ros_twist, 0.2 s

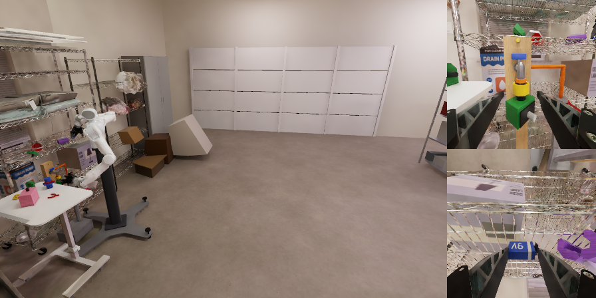R 328 -482 205, 47 -23 -85, 48 88 3, 46. L 341 144 -21, 78 -63 3, -63 -78 -1, 66. Camera -412 2536 1026, -32 -88 -35, -94 35 0

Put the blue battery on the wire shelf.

right_twist: {linear: {x: 0.000, y: -0.002, z: -0.027}, angular: {x: 0.00, y: 0.00, z: 0.00}}
right_gripper: {position: 0.000}
left_twist: {linear: {x: -0.001, y: 0.000, z: -0.002}, angular: {x: 0.00, y: 0.00, z: 0.00}}
left_gripper: {position: 0.066}
